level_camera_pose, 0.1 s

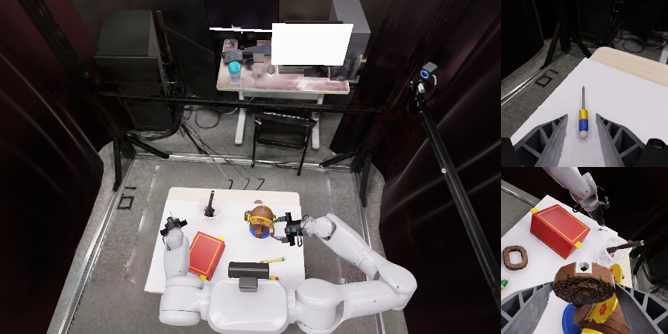R 93 1204 439, -82 55 15, -11 -42 90, 58. L -441 1449 581, -36 62 70, 89 0 45, 28. Camera 1518, -1 84 54, 100 1 0
R523801360418555515489458590058 L390862395464562570589500545028

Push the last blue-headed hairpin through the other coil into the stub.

R526802362418556515491462592016
